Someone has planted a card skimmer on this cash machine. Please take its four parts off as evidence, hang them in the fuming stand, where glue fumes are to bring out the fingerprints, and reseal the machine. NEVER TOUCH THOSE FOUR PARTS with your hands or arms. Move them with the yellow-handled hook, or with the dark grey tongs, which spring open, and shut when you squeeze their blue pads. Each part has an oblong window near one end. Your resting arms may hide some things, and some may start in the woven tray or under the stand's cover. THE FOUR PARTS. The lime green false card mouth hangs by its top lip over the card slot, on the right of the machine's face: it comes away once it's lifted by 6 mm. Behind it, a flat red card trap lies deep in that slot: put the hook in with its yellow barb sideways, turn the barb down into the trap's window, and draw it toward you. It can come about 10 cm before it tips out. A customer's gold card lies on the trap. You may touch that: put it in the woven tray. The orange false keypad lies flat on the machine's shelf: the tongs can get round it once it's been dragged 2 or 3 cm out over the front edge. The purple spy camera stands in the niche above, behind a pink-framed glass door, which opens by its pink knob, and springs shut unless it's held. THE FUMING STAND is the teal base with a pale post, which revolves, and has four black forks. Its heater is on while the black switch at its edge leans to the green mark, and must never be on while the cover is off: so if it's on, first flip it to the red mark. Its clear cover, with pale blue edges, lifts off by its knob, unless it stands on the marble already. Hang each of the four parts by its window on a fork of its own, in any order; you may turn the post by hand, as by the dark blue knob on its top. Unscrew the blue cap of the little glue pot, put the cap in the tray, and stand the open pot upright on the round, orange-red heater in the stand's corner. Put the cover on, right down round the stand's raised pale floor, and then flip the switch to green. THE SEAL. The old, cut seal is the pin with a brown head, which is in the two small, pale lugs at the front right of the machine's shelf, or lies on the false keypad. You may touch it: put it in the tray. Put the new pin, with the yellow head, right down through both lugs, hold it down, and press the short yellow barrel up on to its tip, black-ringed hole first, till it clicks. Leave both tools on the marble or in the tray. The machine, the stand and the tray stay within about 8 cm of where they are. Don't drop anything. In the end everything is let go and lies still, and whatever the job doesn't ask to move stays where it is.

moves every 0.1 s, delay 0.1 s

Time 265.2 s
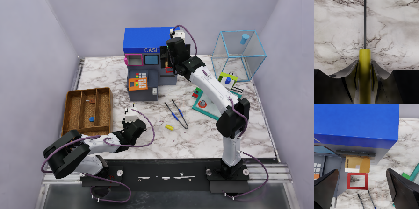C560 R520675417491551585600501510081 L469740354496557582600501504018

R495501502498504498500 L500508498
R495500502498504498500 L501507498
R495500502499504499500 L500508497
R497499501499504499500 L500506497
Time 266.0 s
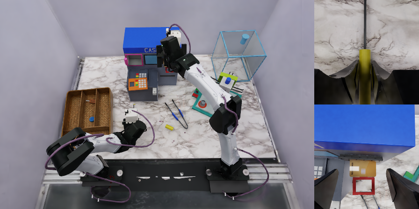C560 R517678419494555584600500507081 L469742354496556582600501504018

R501496498 L500503497
R501495498 L501502498
R500496499 L500502498
R501497500 L500502498
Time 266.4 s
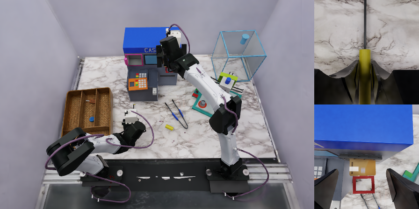C560 R517677418496554584600500505081 L469742354497556583600500504018

L500502498
L500502498
L499502498
L499502498
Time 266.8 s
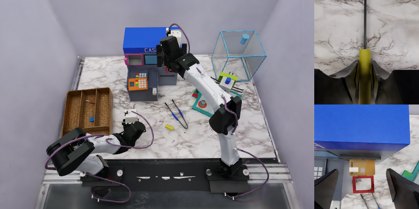C560 R517676418496554584600500505081 L469742354498555583600500503018

L499502498
L499502498
L499502498
L498502498
L498501498
L498501499
L499502499
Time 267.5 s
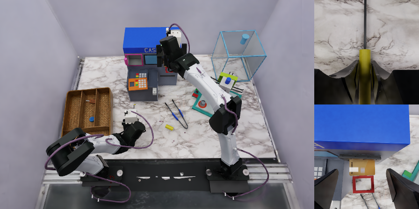C560 R517676418496554584600500505081 L469742353498556583600499503018

L499502499
L499501499
L499501499
L498501500
L498501499
L498501499499500501523
L499501499499500501523
L499501500499500501522
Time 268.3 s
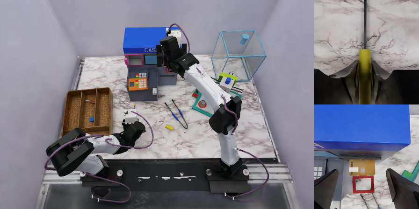C560 R517676418496554584600499505081 L469743353498557582600500502028

L501498502
L501498502
L501498502
L501498502
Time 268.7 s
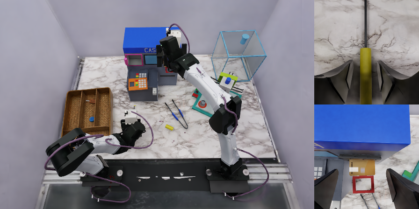C560 R517676418496554584600499505081 L468743353498557582600500502040

L501498502
L501498502
L501498502
L501498502
L501498502
L501498502
L501498502
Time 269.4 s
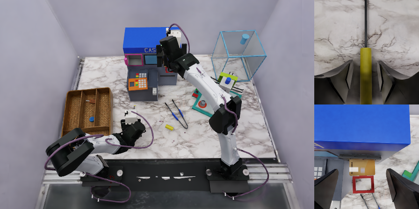C560 R517676418496554584600499505081 L468743353498557582600501502040

L501498502
L501498502
L501498502
L501499502
L501498502
L502498501
L502499501
L502499501
L502499501
L502499501
L502499501
L502499501
L501499501
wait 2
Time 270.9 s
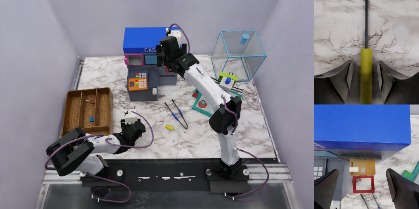C560 R517676418496554584600500505081 L468743353497557582600501503040

hold
R500502501 L501495501
R500503501 L500490501
R499504501 L500486501
R499506502 L500483500
R499508502 L501481500
R500510502 L499483499
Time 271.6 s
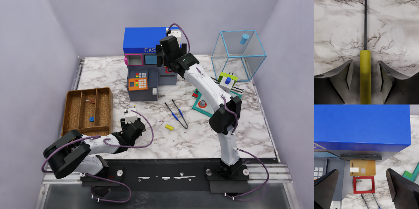C560 R517676418496553585600500505081 L469740353498556582600499503040

R499512501 L498484498
R500515501 L497483498
R500515501 L497481497
R500516501 L497479498
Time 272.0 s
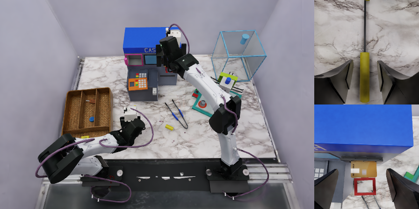C560 R516677419496553585600501505081 L469735354498556583600499503040

R500515501 L497479497
R500516501499499499500 L496479497
R501513501 L496485496
R501515501 L495491496
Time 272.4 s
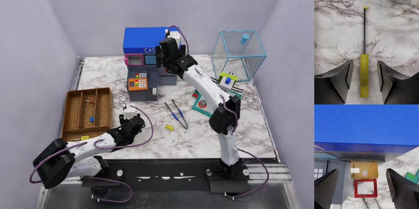C560 R516679419495553585600501505081 L469729354498556583600499503040

R501513502 L496496497
R502514503 L496498497
R503513502 L498497499
R503513503 L498496499
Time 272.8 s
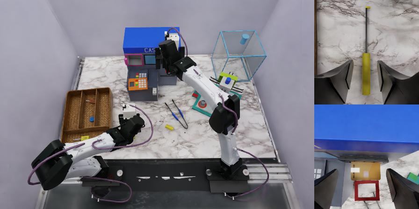C560 R515682420495553584600501506081 L468729353497557582600500503040

R504514503499499498500 L499496500
R503513502 L500496500
R503511502 L501497500
R503511501
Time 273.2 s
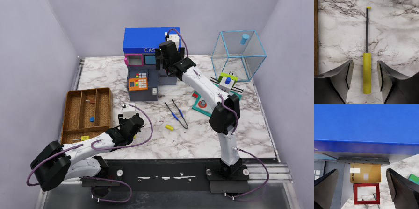C560 R515684421494553585600501506081 L468728353498557582600500503040

R503510500
R504511500
R504511500
R504510499
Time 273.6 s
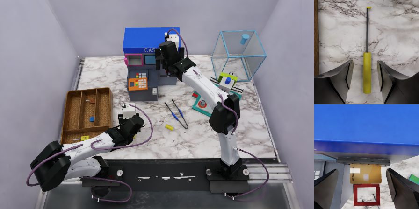C560 R515685421494553584600501506081 L468728353497557582600500503040

R502504499
hold
R500497500
R500497500
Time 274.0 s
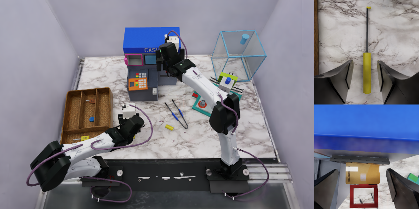C560 R516687421495554584600499507081 L468728353497557582600500503040

R500498500
R500498500
R500498499
R500498499
R500498499
R500498499
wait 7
R500499500500500500468
R500498500500500500468
R500498500500500500476
hold
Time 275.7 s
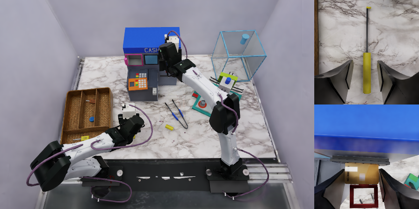C560 R516687421495554584600499507054 L468728353497557582600500503040

hold
hold
R500498500500500500506
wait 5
R500497499
R500495499
R500494498
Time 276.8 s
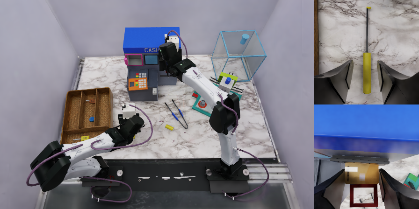C560 R516687421495555584600499507054 L468728353497557582600500503040

R501492498
R501493498
R501495499
R500497499
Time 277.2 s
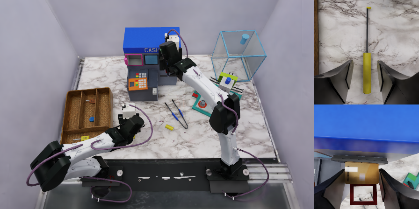C560 R516685420495555583600499507054 L468728353497557582600500503040

R500497500
R500497500
R501497500
R501498500
R501498500
R501498497
R501497495
R502497493
R503497491
R503499491
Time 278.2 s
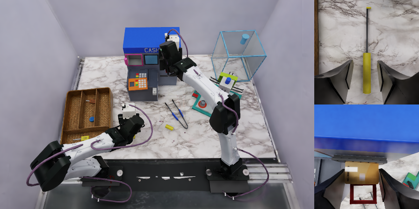C560 R516685420495555584600499507054 L468728353497557582600500503040

R503500493
R502500496
R502500497
R502500497
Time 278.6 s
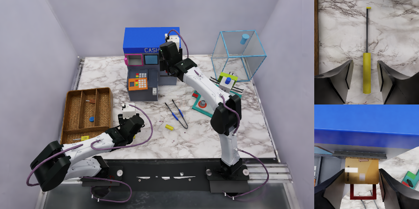C560 R517685419495555583600499507054 L468728353497557582600500503040

R502500497
R502500497
R502500499
R502500496
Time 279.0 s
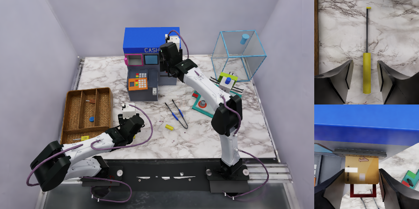C560 R517685418494555583600499507054 L468728353497557582600500503040

R503500494
R503500491
R503499489
R503500490
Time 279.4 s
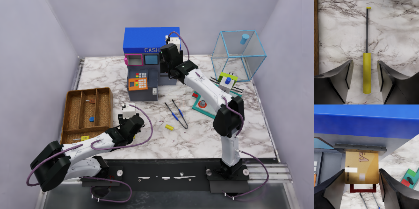C560 R517685415494555583600500508054 L468728353497557582600500503040

R503500490
R503500490
R503500491
R503500491
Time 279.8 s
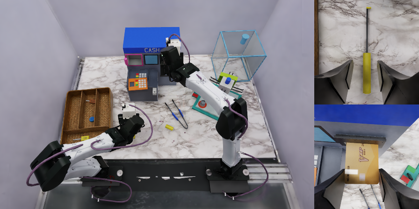C560 R517684411493555583600500508054 L468728353497557582600500503040

R502500491
R503501490
R503501490
R503500490
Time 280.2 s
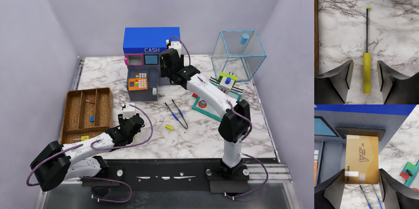C560 R517684408493555583600500508054 L468728353497557582600500503040

R502500491
R501491489
R499484486
R498478483
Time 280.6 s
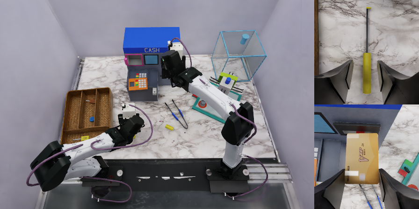C560 R519682405495553584600499506054 L468728353497557582600500503040

R500473482
R500477487
R500485492
R501495496
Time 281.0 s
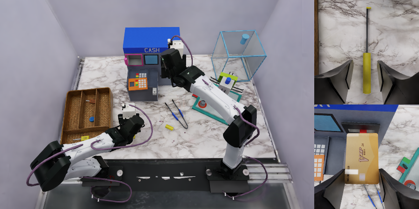C560 R518675401494553585600500507054 L468728353497557582600500503040

R499501498
R497502499
R497501500
R496501501
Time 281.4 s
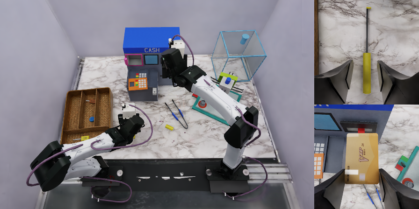C560 R519674400495553584600499506054 L468728353497557582600500503040

R497503501
R497506502
R498509502
R498509502
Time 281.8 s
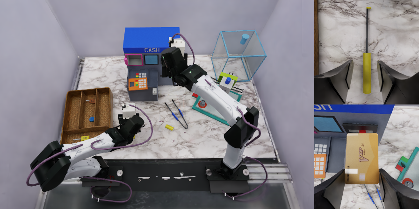C560 R519672399495553585600500506054 L468728353497557582600500503040

R498508502
R499504501
hold
hold
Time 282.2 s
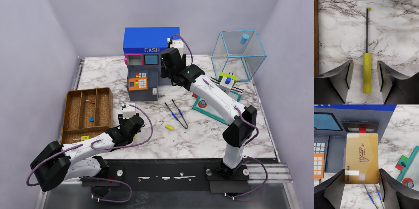C560 R518674400495554584600499506054 L468728353497557582600500503040

hold
R505497486501495501500 L505494503499502495500
R511495472501491500500 L510487506498504490500
R515493462501488500500 L515482508497505486500
R516481455503484502500 L519476509496507482500
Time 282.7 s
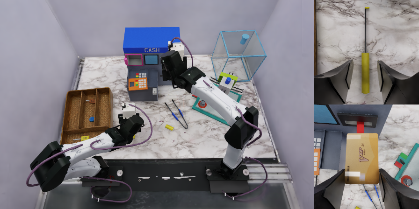C560 R521678396495557582600496508054 L469726354500557582600497502040

R513473455506482504500 L522477507494508481500
R511478457505482503500 L521481505493509482500
R510485457504481501500 L522482503492510482500
R509490457503480500500 L523482502492510482500
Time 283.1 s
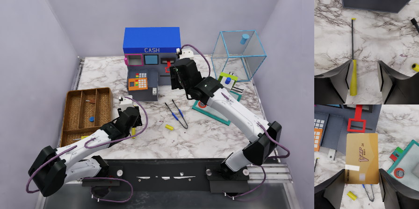C560 R527671383484554583598498520054 L474719358512558581598480499040

R509495458502481499500 L523481502493510482500
R505496470501485499500 L526477503492511479500
R500497482501489500500 L528474505492511476500
R497504491499492499500 L530472506491512473500
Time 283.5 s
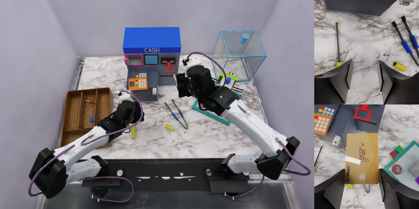C560 R530667373473551582595498533054 L479712360526558577593465495040

R496509494498494498500 L533471505490513472500
R497509495498495498500 L535471505490514472500
R498509495498496498500 L537468505491515471500
R498508496499496498500 L537464506492515470500
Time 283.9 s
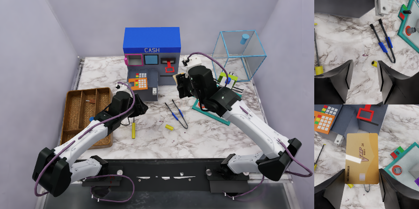C560 R530667372471551581593497535054 L485704363544556570583444493040

R499504497 L536462507493515469500
L536459507493514469500
R500496499 L536457507494514468500
R500495500 L535455507495514468500
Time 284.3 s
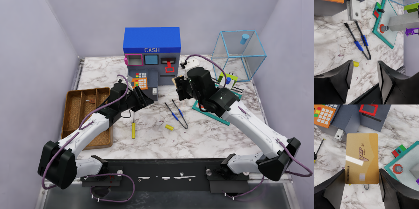C560 R529670371469554579592496539054 L493696367562548562566425493040

R500495500 L534454507495514468500
R500497501 L532453507495514468500
R500498501 L531452507496514469500
R500498501 L522461503498512476500
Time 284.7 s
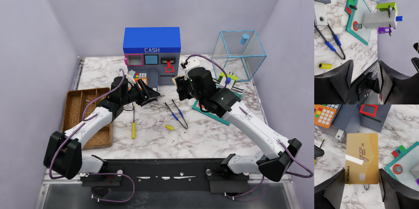C560 R529669370469553579592496539054 L502687370577534554543410495040

R500498501 L519462503499512478505
R500498501 L517463502499511479505
R500498501 L516464503499510480500
L512472501500509484500
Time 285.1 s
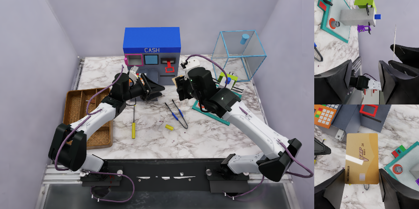C560 R529669370469553579592496539054 L508678373586519547523403497045

R500498501 L510475499500508486500
L509476498501508488500
L508477499501508489500
L507479499501508490500
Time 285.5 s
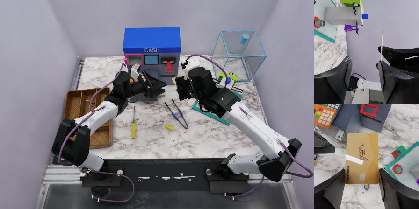C560 R529669370469553579592496539054 L510674374589512545513401499045

L506481499501507490500
L507483498501507491500
L506483499501507491500
L505485498501507493500
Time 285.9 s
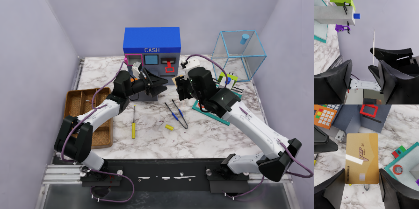C560 R529669371468553579592497539054 L511671376590505543506400500045

L504487496502506495500
L503490494502506496500
L502492494502505498500
L502494494502505498500
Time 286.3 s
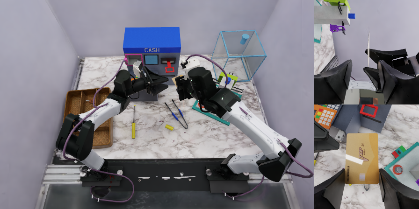C560 R529669371468553579592497539054 L512669376591502542502400501045

L502495494502505499500
L502495495502505499500
L501497497502503499500
L500499499
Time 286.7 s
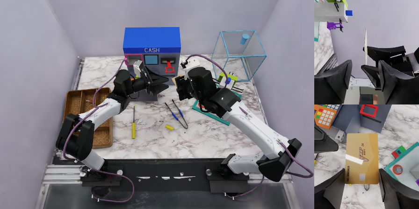C560 R529669371469553579592496539054 L512668375592500539501400499045

L500501500
L499502501
L499503501
L499503501
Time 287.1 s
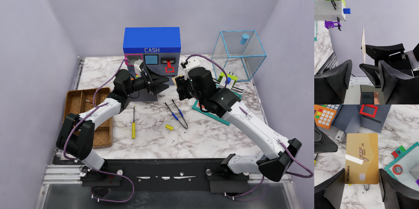C560 R529669371469552579592496539054 L513667374593499538500400498045

L499503501
L499503501
L499503501
L499503501
L499503501
L499503501
L500503501
L500502500
L500502500
L499502501
L499503500
L500502500
L500502499
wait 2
L508501503
L516500506
L515500506
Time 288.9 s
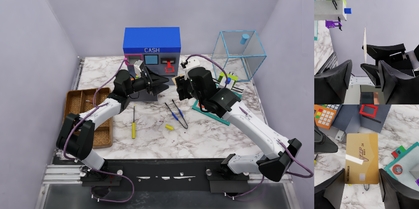C560 R529669371469552579592496539054 L513668375593500538500400499045

L519495507501501498500
L518488507503500497500
L518484508503500497500
L514483506504500497500
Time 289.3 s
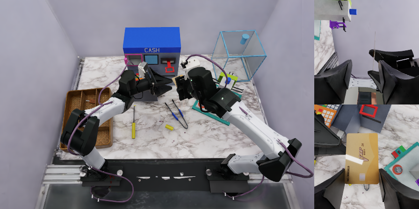C560 R529669371469552579592496539054 L518672377593503538502400503045

L512482505504500497500
L511483505504500497500
L513484505504500497500
L515485504504500497500
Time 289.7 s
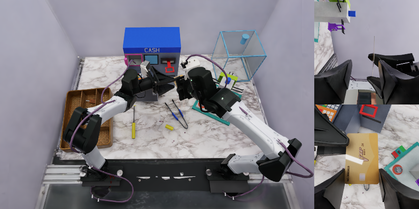C560 R529669371469552579592496539054 L520672378593502538501400503045

L514485504504500497500
L512483504504500497500
L509482504504500496500
L507482503504500497500
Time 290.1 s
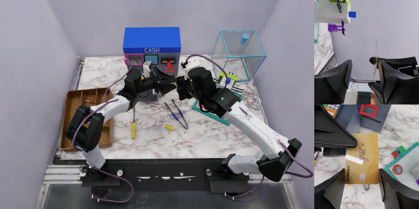C560 R529669371469552579592496539054 L522673379593502538501400503045

L506483501504500497500
L506483501505501497500
L506483500504501497500
L506483500504501497500
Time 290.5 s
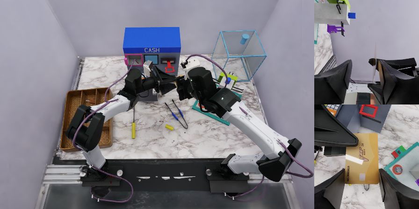C560 R529669371469552579592496539054 L523672379592502538501400503045

L505485500504501497460
L503490500503500498460
L501496500501500499467
L500501501
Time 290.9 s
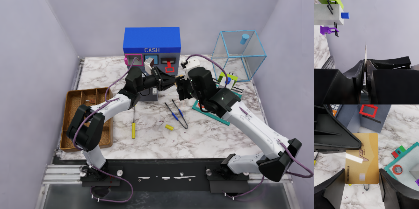C560 R529669371469552579592496539054 L524668379593498537498400500001

hold
hold
hold
hold
